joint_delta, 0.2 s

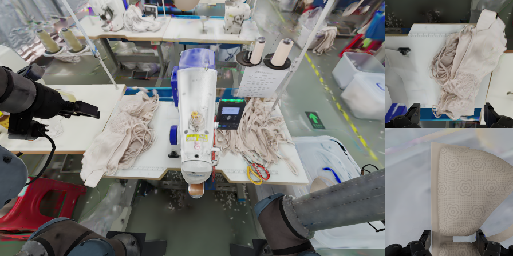R joints 16 -60 127 -157 -90 33, 254 -711 -97, 0 0 -100, 96 -30 0, 66. L joints 72 -126 112 -102 -81 -14, 371 362 408, 47 1 -88, 1 100 1, 88. Camera 77 -1 754, 59 5 -81, 4 -100 -3

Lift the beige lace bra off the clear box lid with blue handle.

R501497503495499501460
